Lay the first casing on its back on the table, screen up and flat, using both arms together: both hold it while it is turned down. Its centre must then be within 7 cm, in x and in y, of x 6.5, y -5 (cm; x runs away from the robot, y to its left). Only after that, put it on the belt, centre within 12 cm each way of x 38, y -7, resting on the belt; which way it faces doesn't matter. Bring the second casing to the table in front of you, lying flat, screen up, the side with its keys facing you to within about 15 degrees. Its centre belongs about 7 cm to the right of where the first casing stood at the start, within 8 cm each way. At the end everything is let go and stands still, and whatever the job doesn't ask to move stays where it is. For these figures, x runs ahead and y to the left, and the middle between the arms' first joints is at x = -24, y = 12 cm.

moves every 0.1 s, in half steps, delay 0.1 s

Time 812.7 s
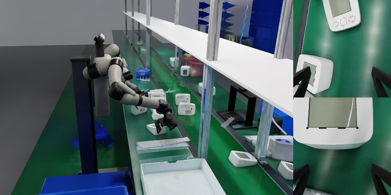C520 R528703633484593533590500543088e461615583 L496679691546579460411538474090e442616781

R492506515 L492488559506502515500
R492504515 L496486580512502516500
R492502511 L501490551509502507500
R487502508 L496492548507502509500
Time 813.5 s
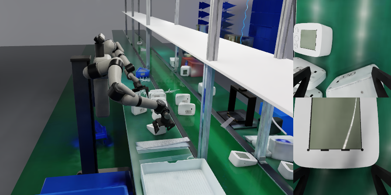C520 R525703636485593533590499543088e460616583 L493675713529590467405523480090e431587784

R483506504 L495486566508502513500
R491504511 L501486571509502511500
R498504518 L501484573508502513500e468452486
R500504518 L500488563509500511500e478460485
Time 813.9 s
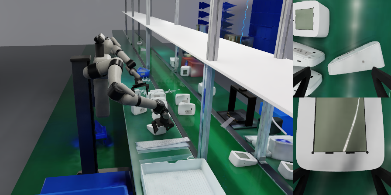C520 R524704637485593533591500542088e460615582 L492673727519594471403514482090e424579783

R497502520 L500484561509500511500
R498502514 L499482550506504513500
R497502510 L497488550507502511500
R493502509 L504488549505500505500
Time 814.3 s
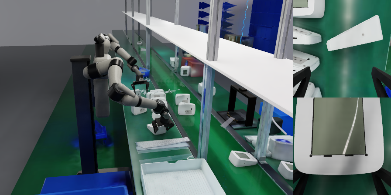C520 R524704639484593534591500542089e460617583 L491671739510597476402506483090e420573781

R487502506 L499490536503502506500
R485500506 L500492534503502506500
R485502504 L502492533503502504500
R490502501 L500494518
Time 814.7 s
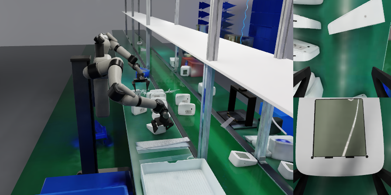C520 R523704640484593534590500543089e460616583 L490670744506597477401502483090e418572781

R492502501 L502494514
R493502505 L500496514504502503500
R493504505 L502496516
R491504505 L504494515
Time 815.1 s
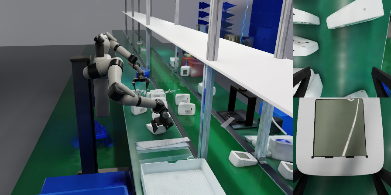C520 R523704640484593534591500542089e460616583 L490669747505598478401501484090e417572781

R491504505 L502496514502500502500
R493504507 L500496514
R493502507 L502494512
R493502505 L501496508
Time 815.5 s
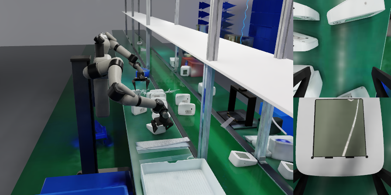C520 R523704640484593534591500542089e460616583 L490669749504598479401500484090e416571781

R492504503500498502492 L503496506
R492504503500498502492 Le505494495
R494504503500498500492
R494504503 L503496496
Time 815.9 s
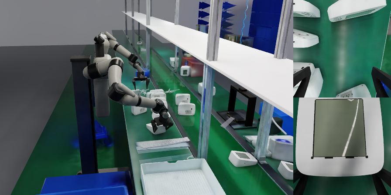C520 R523704640484593533591500542089e460616583 L489669752503598480401500483090e416571780

R494502503 L505496493
R496502501 L497502496
R496502501 L496502499
hold
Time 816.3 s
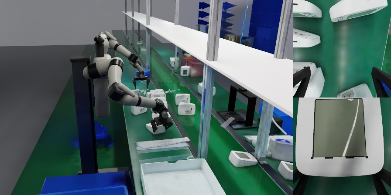C520 R522704641484593533590500543088e460616583 L490668751504598480401501484090e416570780

hold
hold
hold
hold
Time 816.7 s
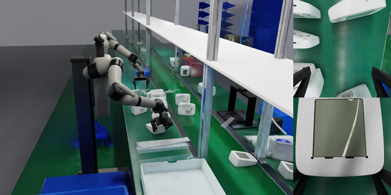C520 R522704641484593533590500543088e460616583 L490668750504598480401501484090e416570780

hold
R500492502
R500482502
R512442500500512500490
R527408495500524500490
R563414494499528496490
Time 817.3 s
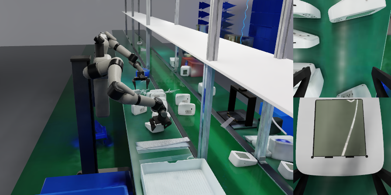C520 R521697642484592535593503536088e460613582 L490668750504598480401501484090e416570780

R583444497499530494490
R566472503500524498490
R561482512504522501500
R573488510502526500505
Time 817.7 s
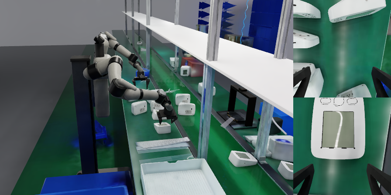C520 R534691641492593536598501519076e463611583 L490668750504598480401501484090e416570780

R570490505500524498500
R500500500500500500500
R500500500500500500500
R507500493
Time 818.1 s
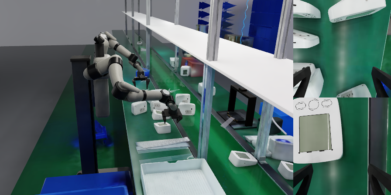C520 R539692641495593536599501511079e465615586 L490668750504598480401501484090e416570780

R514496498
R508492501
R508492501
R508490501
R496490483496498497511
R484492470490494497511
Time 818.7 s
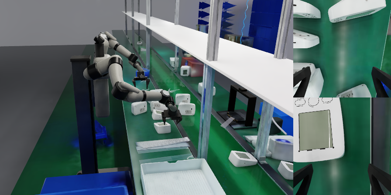C520 R540692642495593536599501511083e465614585 L490668750504598480401501484090e416570780

R484496470490494497507
R486500470492496499500
R485500478494494499500
R487500478492494497500
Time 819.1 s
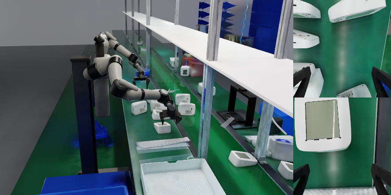C520 R537691636496595530599500514089e463611583 L490668750504598480401501484090e416570780

R488502480494496497500
R493502489
R491502489496498499500
R491504491496496499500
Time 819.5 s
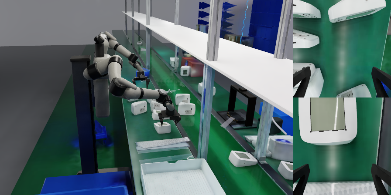C520 R536691634496596528599499515089e462609582 L490668750504598480401501484090e416570780

R490504487494496499500
R492504485494496499500
R489504489494496499500
R493502491
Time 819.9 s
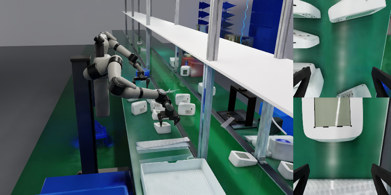C520 R534691632496597525598499518089e461608582 L490668750504598480401501484090e416570780

R497500496
R499500496
R499500496
hold
hold
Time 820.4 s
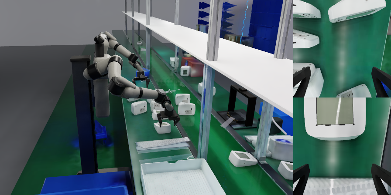C520 R534691632496597524598499518089e461607582 L490668750504598480401501484090e416570780

hold
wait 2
R499530504500498500500
R497560508500496502500
R494558511
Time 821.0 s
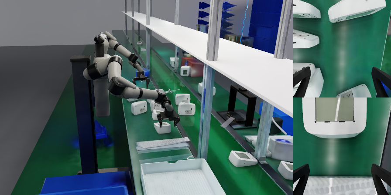C520 R534698631496597523598500520089e461610583 L490668750504598480401501484090e416570780

R488550527501496504500
R496542530
R498528532
R492516527
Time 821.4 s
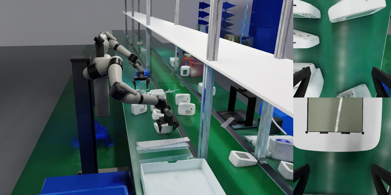C520 R532704636495597523597500523089e463616584 L490668750504598480401501484090e416570780

R492502517
R492498515
R486500512
R487502506
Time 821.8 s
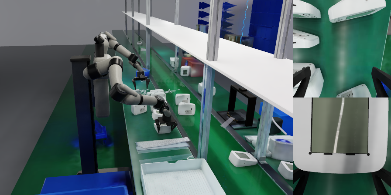C520 R530704640495597524597500523089e463617585 L490668750504598480401501484090e416570780

R490502503
R490502503
R497502510
R504502513
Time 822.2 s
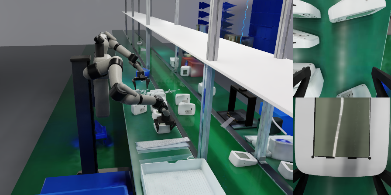C520 R529704640495597523597499522089e463617585 L490668750504598480401501484090e416570780

R509502511
R508502513
R507500509
R505498507
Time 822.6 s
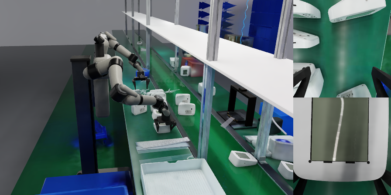C520 R530705642495597523597500522089e463619585 L490668750504598480401501484090e416570780

R499498506
R495500505
R493500505
R491500507
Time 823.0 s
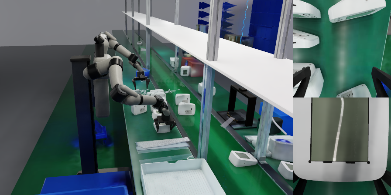C520 R529705643495597523598500522089e463619586 L490668750504598480401501484090e416570780

R495500507
R501498508
R503498506500500500492
R502500502500500500492
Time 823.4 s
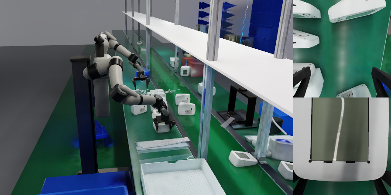C520 R529705644495597523598500522088e463619586 L490668750504598480401501484090e416570780

R502500502500500500493
R502500502500500500493
R502500502500500500493
hold
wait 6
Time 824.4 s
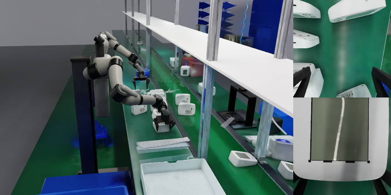C520 R529705645495597523597500523088e463619586 L490668750504598480401501484090e416570780

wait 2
R500494500
R500488500
R500484498
R502480498
R501486496
R501494494
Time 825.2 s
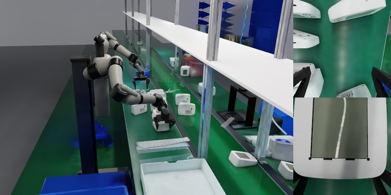C520 R529703645495597524597500523088e463618586 L490668750504598480401501484090e416570780

R501496496
R500496498
R498496498
R500496498
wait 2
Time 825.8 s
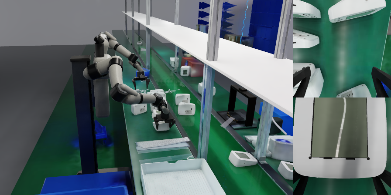C520 R529702645494597524597500523088e463618586 L490668750504598480401501484090e416570780

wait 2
R500506498
R500512498
R500514498500500500514
R500516498
R501512494490502499500
R499510494480502495500
R497506494476500497500
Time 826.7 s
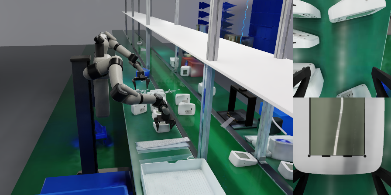C520 R529704642496599516598501520089e464618586 L490668750504598480401501484090e416570780

R504498501478498495500
R503498506487498494500
R494500515
R490504517
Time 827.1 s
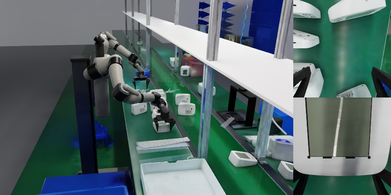C520 R529704643498600507598501521089e466619588 L490668750504598480401501484090e416570780

R494504513
R500504516
R506504519
R506504517
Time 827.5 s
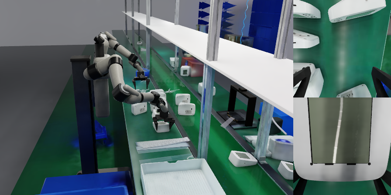C520 R529703645498600507598500521089e466619588 L490668750504598480401501484090e416570780

R506506513
R499506508
R495506507
R491506507
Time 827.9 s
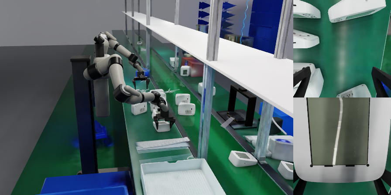C520 R529704646498600506598500521089e467620589 L490668750504598480401501484090e416570780

R489506509
R491506511
R495506509
R497506508500500500491
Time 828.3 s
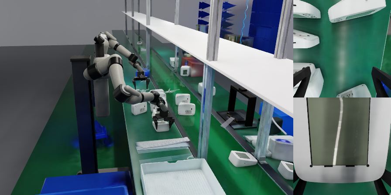C520 R528704647498600506598500521089e467620589 L490668750504598480401501484090e416570780

R499506508500500500491
R499506506500498500490
R497506506
R497504504
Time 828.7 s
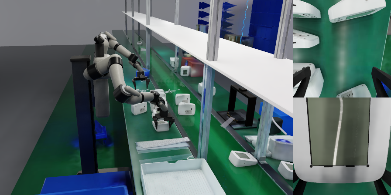C520 R528704648498600507598500521089e467621590 L490668750504598480401501484090e416570780

R498504502
R498504502
R498504502
R498504502
hold
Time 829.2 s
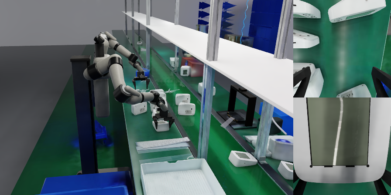C520 R528704648498600506598500521089e467621590 L490668750504598480401501484090e416570780

R500496502
R500490502
R500484500
R500478500
R504480501
R504488497
